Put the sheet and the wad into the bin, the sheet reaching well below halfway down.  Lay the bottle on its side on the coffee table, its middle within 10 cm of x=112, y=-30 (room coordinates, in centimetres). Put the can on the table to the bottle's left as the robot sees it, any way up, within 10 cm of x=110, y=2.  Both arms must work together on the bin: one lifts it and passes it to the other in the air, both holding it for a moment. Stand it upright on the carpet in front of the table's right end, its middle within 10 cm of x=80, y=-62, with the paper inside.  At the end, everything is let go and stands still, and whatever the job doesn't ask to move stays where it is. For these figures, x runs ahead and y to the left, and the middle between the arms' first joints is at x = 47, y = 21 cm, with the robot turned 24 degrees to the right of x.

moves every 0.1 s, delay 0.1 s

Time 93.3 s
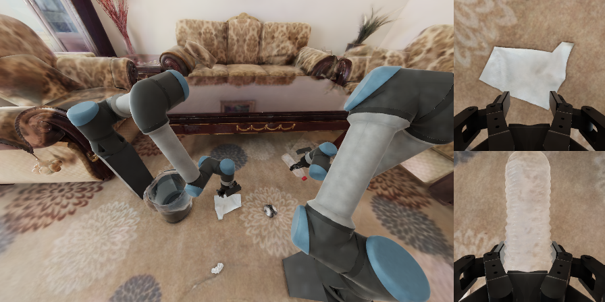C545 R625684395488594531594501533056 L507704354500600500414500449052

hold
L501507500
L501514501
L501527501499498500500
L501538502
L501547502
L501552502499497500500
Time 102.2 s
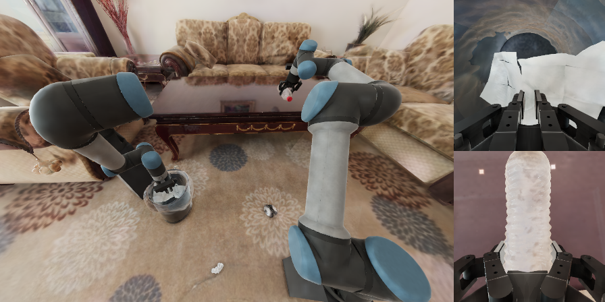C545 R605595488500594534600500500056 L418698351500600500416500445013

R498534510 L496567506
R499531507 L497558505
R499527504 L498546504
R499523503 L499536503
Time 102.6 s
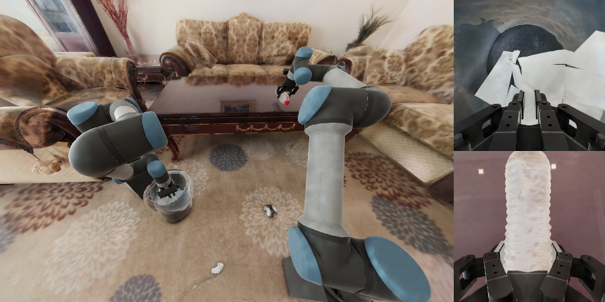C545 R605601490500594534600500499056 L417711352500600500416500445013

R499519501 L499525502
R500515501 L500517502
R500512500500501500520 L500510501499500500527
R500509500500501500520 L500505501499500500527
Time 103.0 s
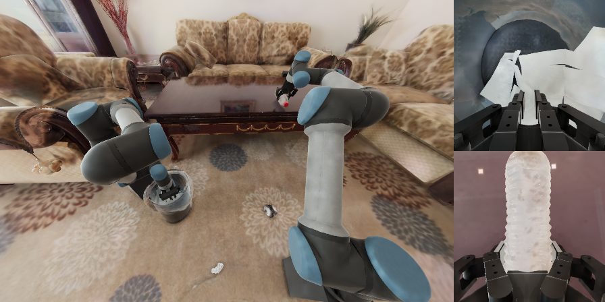C545 R605604490500594534600500499056 L417716352500600500416500445013

R500507500500501500520 L500503501499500500527
R500505500499500500520 L500501501500500500527
R500503500499500500518 L500501501500500500524
R500503500 L500501501500500500509
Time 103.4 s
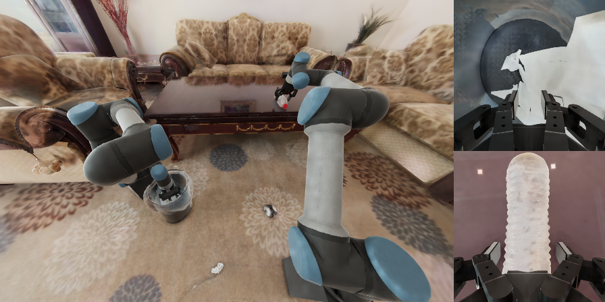C545 R605605490500594534600500499076 L417717352500600500416499445040

R500503500
R500502500
hold
hold
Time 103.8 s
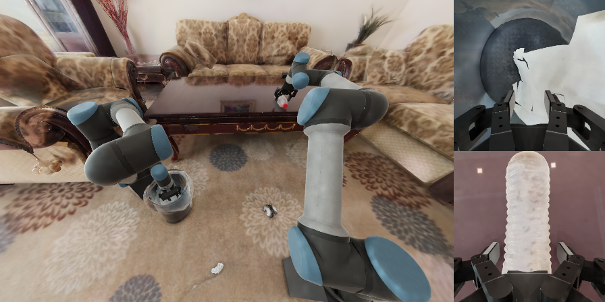C545 R605605490500594534600500499076 L416717353500600500416499445040

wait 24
R500491497 L500490500
R500482494 L500480500
R499466487 L500462500
R499453482 L500447500
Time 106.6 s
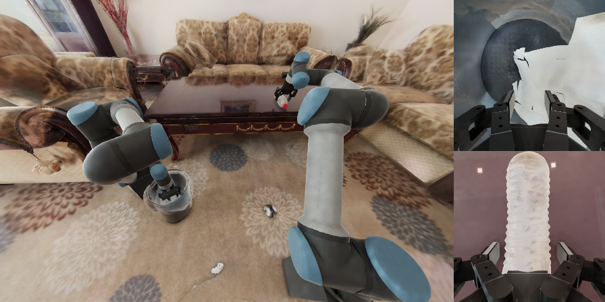C545 R604602489500594534600500499076 L417713353500600500416499445040

R498443466 L500429500
R496438452 L499415500
R493453433 L499403501
R490470417 L499396501
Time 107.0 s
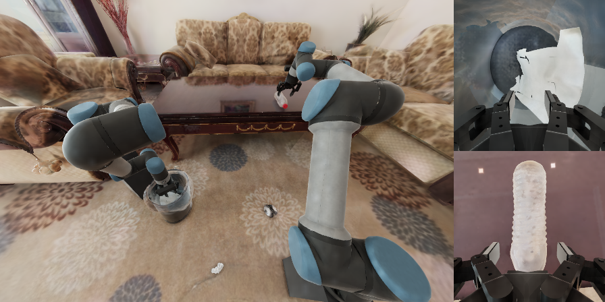C545 R603589479500594534600500499076 L417694352500600500416499445040

R487492406500503500509 L499391501
R485508400500507500509 L498389502
R484522398500511500509 L502390498500497500500
R483531398500515500509 L505390494500495500500
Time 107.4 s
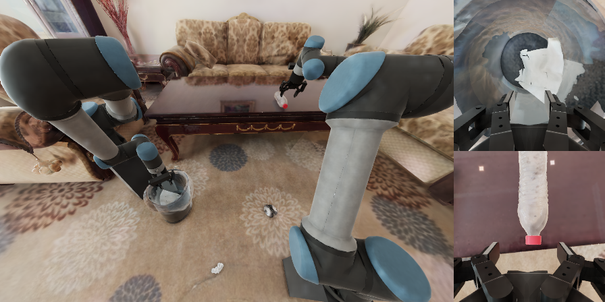C545 R601588459501594534600500496083 L417670352500600500416499445040

R482539399499518500500 L518399479500490500500
R481544401499520500500 L529408466500485500500
R481549404499523501500 L544429450500480500530
R481553406499524501500 L555446436500477500530
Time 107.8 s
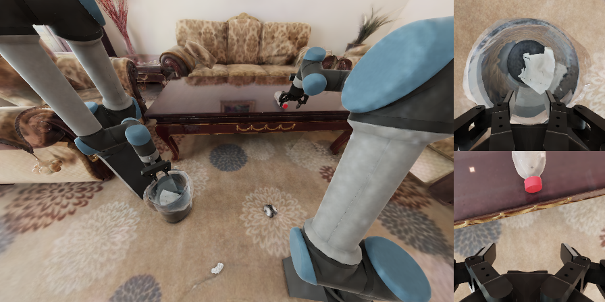C545 R597598435506594532598500481085 L422647346500600500422499438040

R481557409499526501500 L564466427500473500530
R481561411499527501500 L569481421500471499530
R481563413498528501500 L572492417500469499522
R481565414498529501500 L573499416500467500507
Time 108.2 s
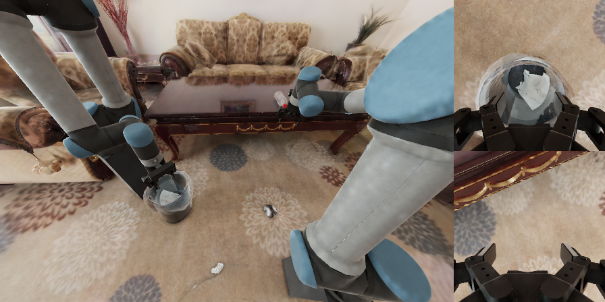C545 R592612413512595529592501460085 L438639329500600500438500422070

R481566415498530501500 L574503415500465500500
R481567416499531500500 L574506415500464500500
R481567416499531501500 L574508415500463500500
R481567417499531501500 L574510415500463500500
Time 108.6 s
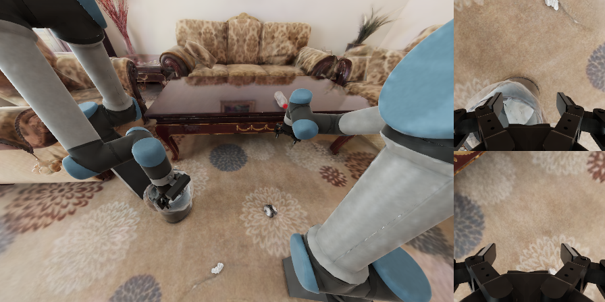C545 R588628393518595524579501438085 L456640309500600500463500407070

R481568417499531501500 L574514416500463500500
R481568417499530501500 L573518416500463500500
R481570418499529501500 L571527419500463500500
R482572420499529501500 L570536421501463500500
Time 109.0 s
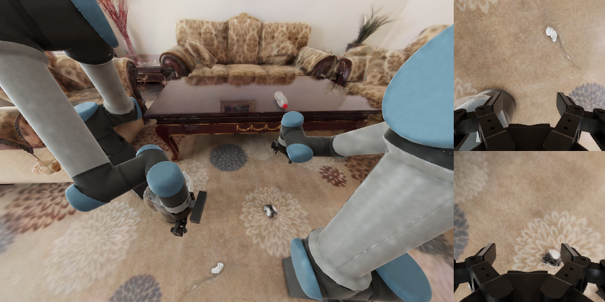C545 R583646371523596517558501419085 L476644287500600499497499400070

R483577424499528501500 L563553429501465500500
R484581428499527501500 L556568437501466500500
R487585435499525501500 L544583450500468500500
R488587441499523501500 L534594461500470500500
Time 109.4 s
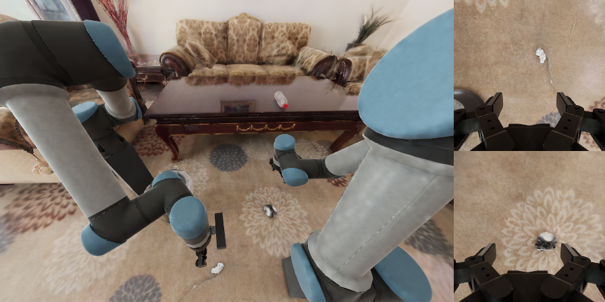C545 R579665354525596511538501408085 L490658271500600500526500403070

R491586452499520501500 L524597473500474500500
R493584460499517501500 L517596481500477500500
R495578470499514501500 L511589488500481500500
R497572477499512501500 L508582492500484500500
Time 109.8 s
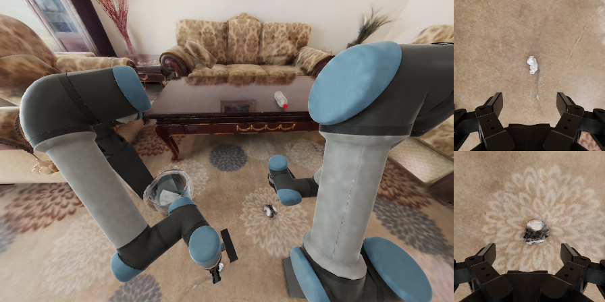C545 R578683345525597507525501403085 L494677266500600500543500410070

R498563484500508500500 L505572495500489500500
R499556489500506500500 L503563497500493500500
R499545493500503500500 L502551499500496500500
R500537496 L501541500
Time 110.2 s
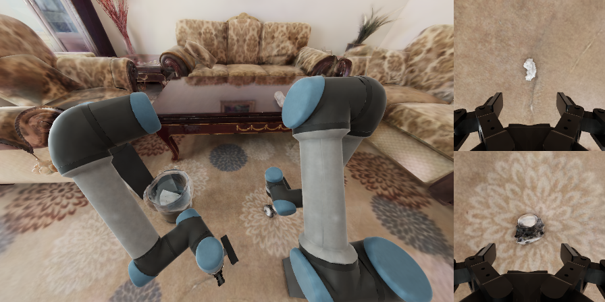C545 R577698341525597505518501402085 L496693265500600500551500414070

R500526498 L501530500
R500519499 L501521500
R500512500 L501514500
R500507500 L500509500
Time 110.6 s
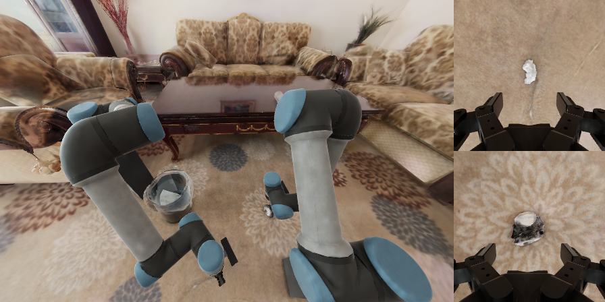C545 R577703340525597505518501402085 L496699264500600500551500414070

R500504500 L500506501
R500503500 L500505501
R500502500 L500504501
L500502500
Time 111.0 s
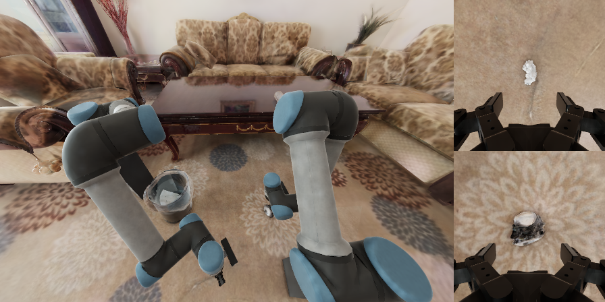C545 R577704340525597505518501402085 L496701264500600500551500414070

L501501500
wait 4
R503508501 L500505501
R506515501500501500500 L500510501
R510527502500502500500 L501520501
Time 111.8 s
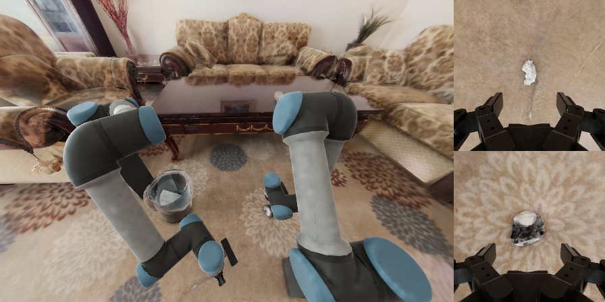C545 R578705340525597505518500402085 L496702264500600500551500414070

R513536503500504500500 L501527501500499500500
R515543503499504500500 L502535500500498500500
R516546503499504500500 L502539500
R516549502 L502542500500497500500
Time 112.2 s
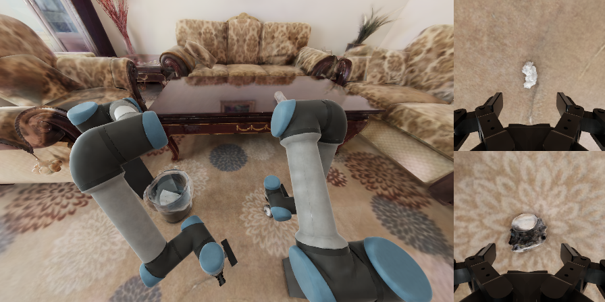C545 R581716341525597504515500401085 L496710265500600500552500415070

R516550502 L502544500
R515549502 L502544500
R514547501 L501544500500498500500
R512542501 L501542500
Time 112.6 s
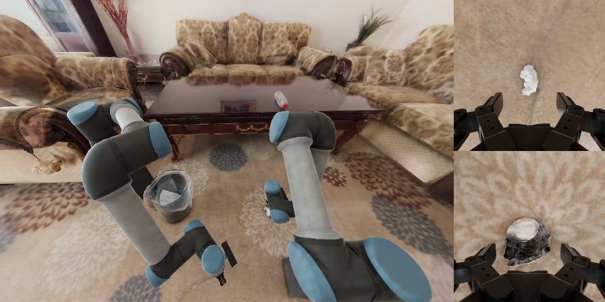C545 R584726342525597503513500401085 L496719265500600500554500416070

R511537501 L501540500
R508529501 L501536500
R507522500 L500533500
R504515500 L500527501
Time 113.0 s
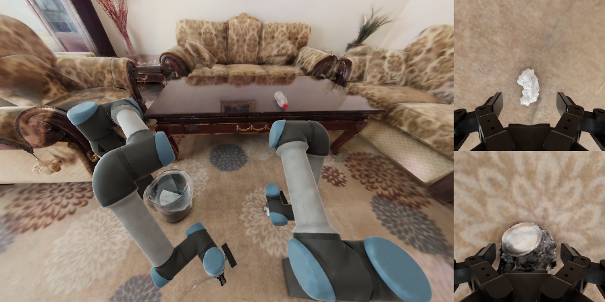C545 R587735342525597503513500401085 L497729265500600500554500416070

R503510500 L500523501
R502505500500499500488 L500518500
R501502500500499500488 L500514500
R501500500500500500478 L500510500
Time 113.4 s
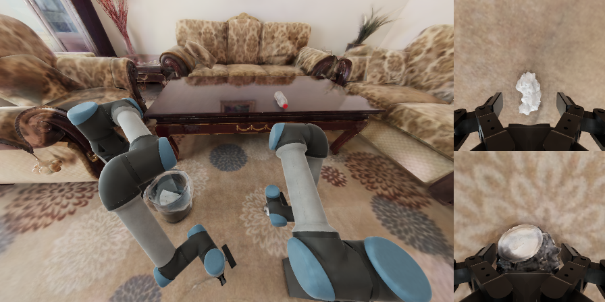C545 R587737342525597503514500401085 L497733265500600500555500416070

R501499500500500500478 L500507500
R501498500500500500460 L500504500500500500460
R500498500500500500460 L500501500500500500460
R500498500500500500460 L500500500500500500460
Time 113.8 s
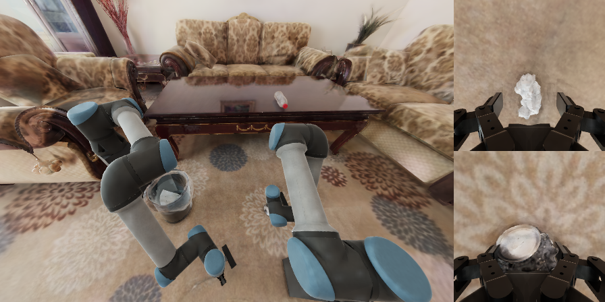C545 R587736342525597503514500401066 L497735265500600500555500416066

R500498500500500500460
R500498500500500500460 L500500500500500500460
L500500500500500500460
L500500500500500500468
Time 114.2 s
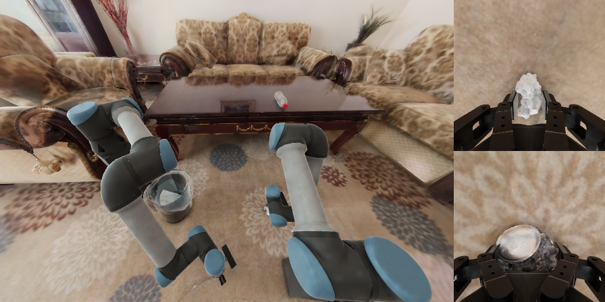C545 R587736342525597503514500401066 L497735265500600500555500416028

L500500500500500500470
L500500500500500500475
L500500500500500500482
L500500500500500500482
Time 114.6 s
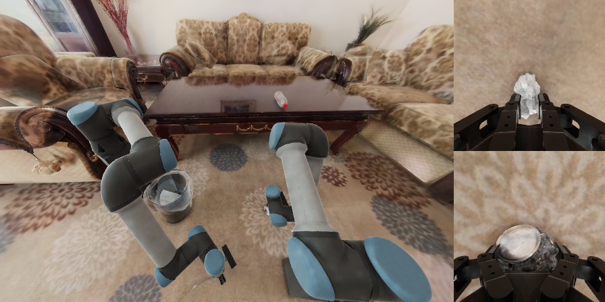C545 R587736342525597503514500401066 L497735265500600500555500416018

L500500500500500500482
R500491502 L499490501
R499481503 L498481502
R498463506 L497463504
R497448508 L496447505
R495430511500497500490 L495429506500503500490
R494416514500494500490 L494414508500506500490
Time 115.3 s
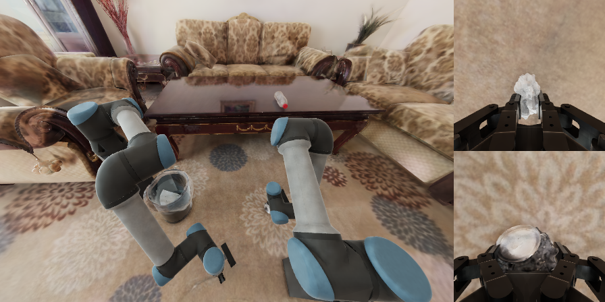C545 R587726344525597503514500401066 L495726266500600501554501416018

R493405515500490500490 L493403509499511500490
R493398516500487500490 L492395510499515500490
R492394516500484500490 L491391511499519500490
R492392516500482500490 L490389512500522500490
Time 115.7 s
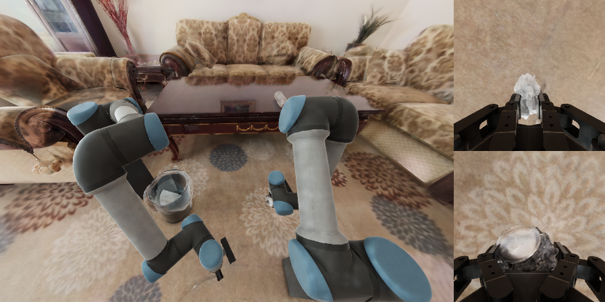C545 R585700348525597506524500403066 L493700268500600500544500410018

R492391516500479500490 L487389515500524500490
R492390516500478500490 L485390518500526500490
R492390516500476500490 L479393524500528500490
R492390516500475500490 L474395529499529500490
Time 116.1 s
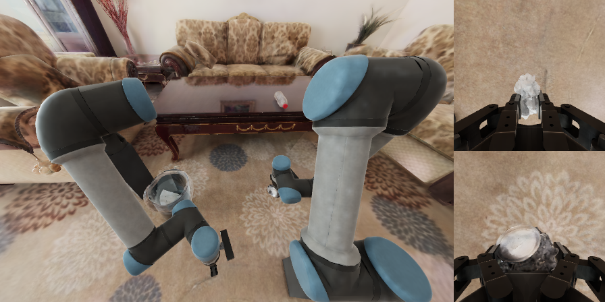C545 R584677352524597509538500408066 L491678272499600500527501404018

R492390517500474500490 L467402538499531500490
R491390518501473500490 L460407545499532500490
R490390522501472500490 L452418555500533500490
R489390525501472500490 L446428562500533500490
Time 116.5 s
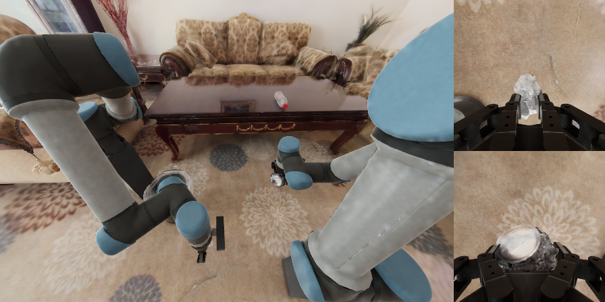C545 R582651357521597514557500418066 L482655281499600500502500400018

R487392531500471500490 L440441569500533500490
R485393536500471500490 L435452573500534500490
R482397543500470500490 L432465577499534499490
R479400549500470500490 L430475580499534499490
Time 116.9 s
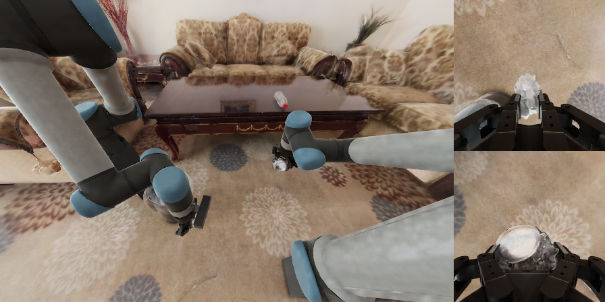C545 R578626364517597519575500434066 L468641297499600501474500403018

R476406558501469500490 L429484581499533499490
R474411565501469500490 L428490582499532500490
R470420573501470500490 L427494582500531500490
R468428580501470500490 L427496583500530500490
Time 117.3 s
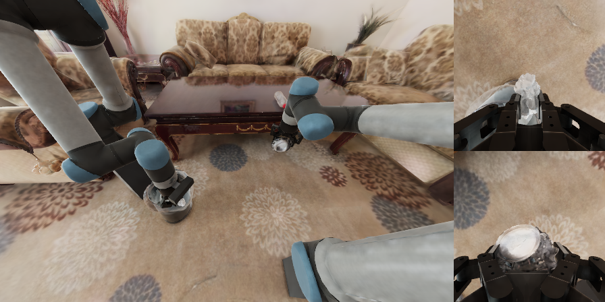C545 R573604378511597523589500455066 L450638316499600500449500414018

R465439587500470500490 L427500583500529500490
R463448592500470500490 L427503582499528500490
R462460597500471500490 L431517579499526499490
R460469600500472500490 L434531575499524499490
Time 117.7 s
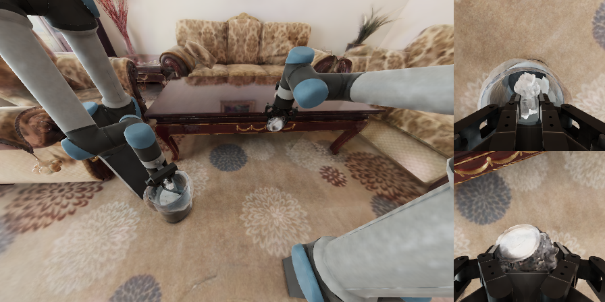C545 R563588402505597525598500481066 L430639338499600500428500430018

R459479602500473500490 L446553562499521499490
R459487604500474500490 L456571550500519500490
R458495604500475500490 L470586534500514500490
R458502605500475500490 L481596522500509500490
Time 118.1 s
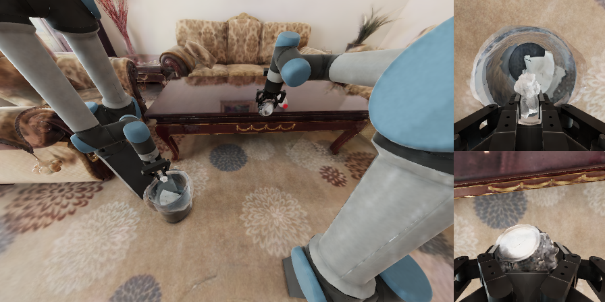C545 R554583423500597526600500501066 L420652349499600500419500442018

R458508604500477500490 L488602513500505500490
R458512604500478500490 L493606508
R460515600500480500490 L495606505
R462518596500482500490 L497605503
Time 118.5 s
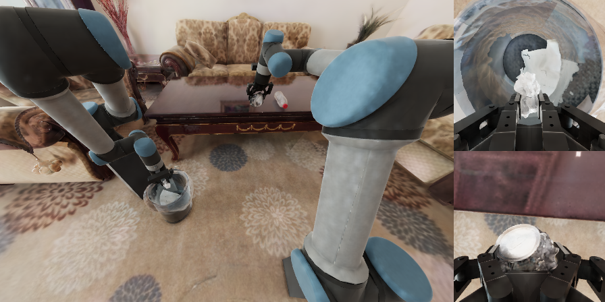C545 R543585451494597525598500521066 L417680352499600500417500445018

R466526584500485500490 L497599502
R469534574500488500490 L498593502
R476542558500492500490 L498583502
R481548544500495500490 L498575501
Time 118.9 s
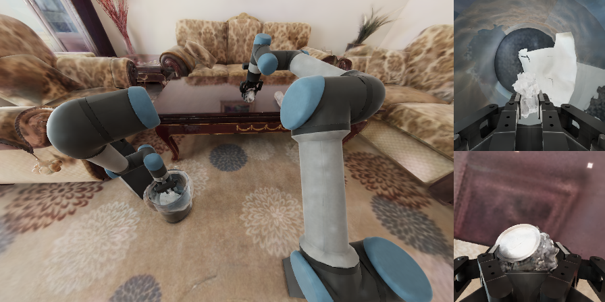C545 R536591469491597525595500532066 L417703352499600500417500445018

R487548530500497500490 L499564501
R491547520 L499555500
R494540512 L500543500
R495533507 L500533500
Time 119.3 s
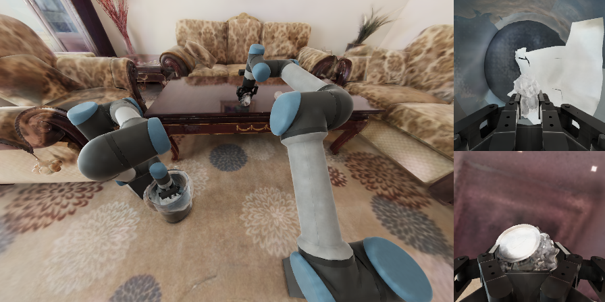C545 R534601475491596525594500533065 L417716353499600500417499445018

R497525504 L500523499
R497519502 L500515499
R498514501500500499520 L500509499500500500537
R498509501499500499520 L500504499500500500537
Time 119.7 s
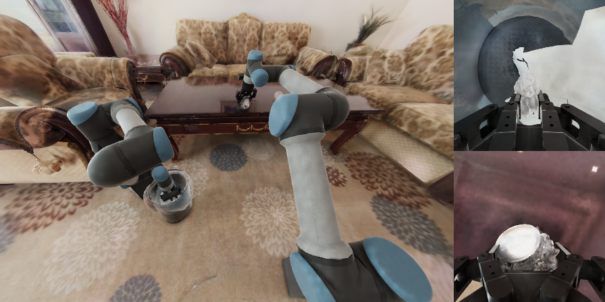C545 R533605476491596525594500533065 L417721353499600500417499445018

R498507501499500500520 L500502499500500500537
R498506501499500500520 L500500499500500500537
R498505501500500500517 L500500499500501500534
R499504500 L500500500500501500518
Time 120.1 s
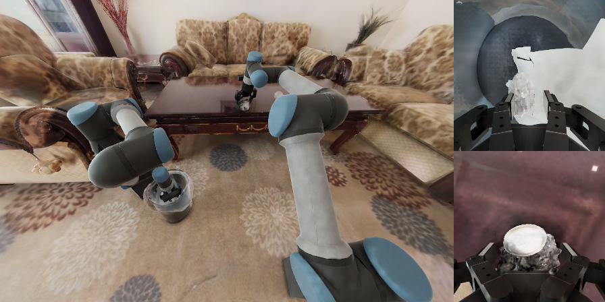C545 R533606476491597524594500533085 L417721353499600500417500445053

R499503500
R499502500
hold
hold
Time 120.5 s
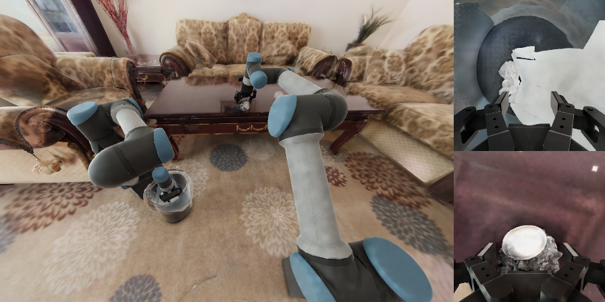C545 R533607476491597525594500533085 L417721353499600500416499446055

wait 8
R501489498 L500495500
R502480495 L500490500
R504463490 L500481500
R505448486 L500473499
R505437470 L500464499
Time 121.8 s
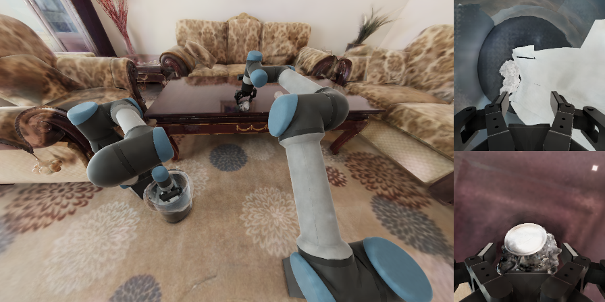C545 R533602474492597524594500533085 L417719353499600500416499446055

R506430455 L500457499
R503445433500504500500 L500449499
R501463415499508500500 L500442499
R499483402497515500470 L500436499
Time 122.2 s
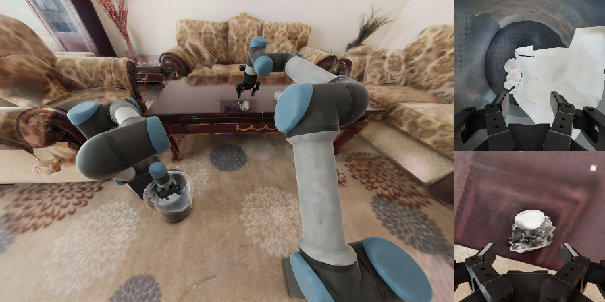C545 R534587460492597524595500531085 L417706353499600500416499445055

R497498394496521500470 L500431499
R496508390495528500470 L500428500
R496514388495533500490 L499426500
R495519388494537501483 L499425500
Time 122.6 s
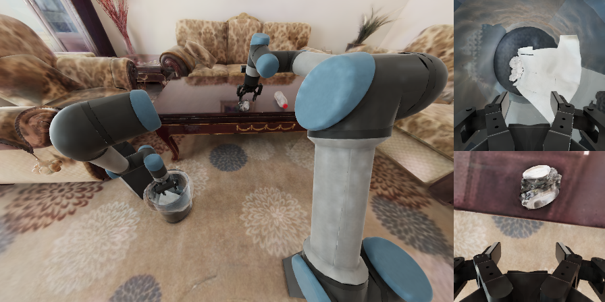C545 R534588437496598521599501514057 L417692353499600500416499445055

R495522388494540501500 L499425500
R495526389493542502500 L499425500
R495529390493544503500 L499426500
R495533392494545504500 L503427502
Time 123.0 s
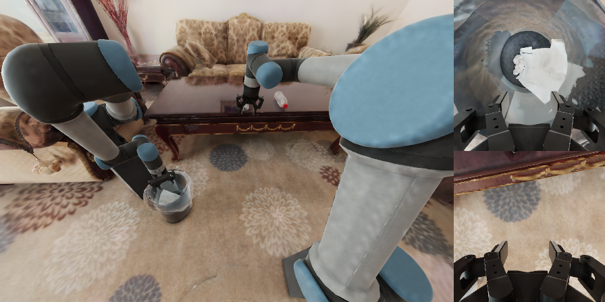C545 R533595407502599515597502475055 L417672353499600500416499445055

R495535393494546504500 L507429504
R495539394494545505500 L518440508
R495542395495545505500 L528450512
R495545397495543506500 L536467515500500499500
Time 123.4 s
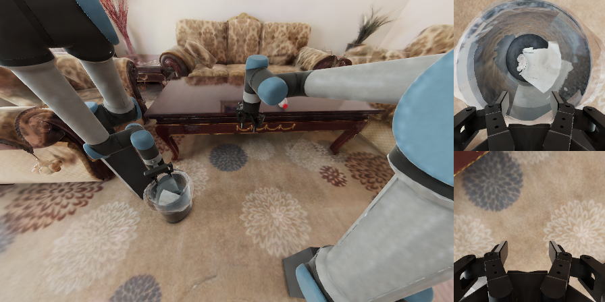C545 R532604382503600509581503441055 L420657354499600500416499445055

R495547399496542506500 L542480516
R495547404497537506500 L543491516
R495546409498534505500 L543498516
R496542417498528505500 L540502514
